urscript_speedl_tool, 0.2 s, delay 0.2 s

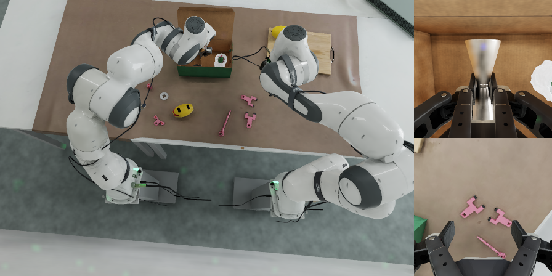R 267 1004 499, -1 100 -2, 38 -2 -93, 82. L -33 1115 720, 0 97 25, 100 1 -3, 20. Camera 1182, 1 97 26, 100 -1 0

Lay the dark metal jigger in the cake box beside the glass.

speedl(in_tool([0.000, 0.000, 0.000, 0.00, 0.00, 0.00]), a=5) # right
rq_move(16) # right
speedl(in_tool([-0.013, 0.001, 0.043, 0.00, 0.00, 0.00]), a=5) # left
rq_move(255) # left
